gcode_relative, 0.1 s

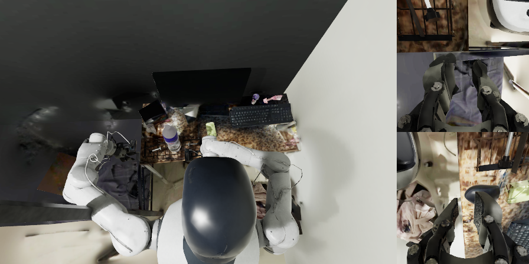R 403 -4 128, 15 12 -98, 98 7 16, 22. L 394 438 111, -4 -50 -87, -99 -8 9, 21. Camera 63 23 1266, 39 0 -92, -1 -100 -1

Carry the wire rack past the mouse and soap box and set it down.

T1 G91 G1 X0.7 Y-0.8 Z0.2 A-0.1 B-0.1 C0.1 S21.6
T2 G91 G1 X0.0 Y0.0 Z0.0 A0.0 B0.0 C0.0 S21.7
